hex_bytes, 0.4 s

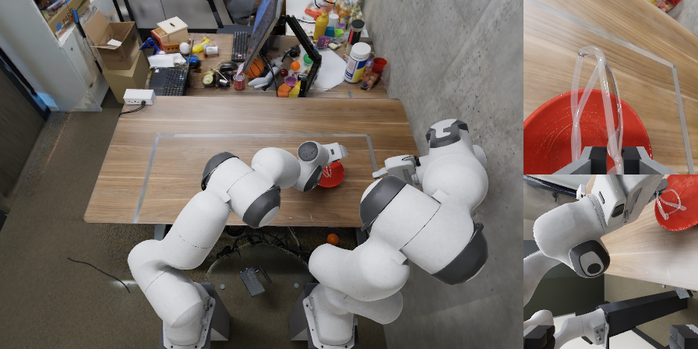R 392 859 507, -86 51 0, 51 86 0, 77. L 273 1057 721, 40 82 42, 88 -47 7, 10. Camera 1176, 1 85 53, 100 -1 0

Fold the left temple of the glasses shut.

7F980980C80080080000A8078077FC7FC8077FDFFF
